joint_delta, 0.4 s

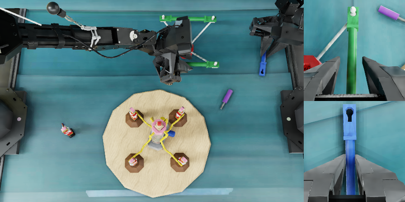R joints -72 12 37 16 64 -159, 216 -350 15, -41 10 -91, 23 97 0, 11. L joints 21 26 8 -68 16 79, 154 -100 87, 0 -77 -64, -100 0 0, 28. Camera -160 12 775, 28 -1 -96, 0 -100 1

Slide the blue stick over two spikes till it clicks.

R506473491497536513490 L500500501498500503501
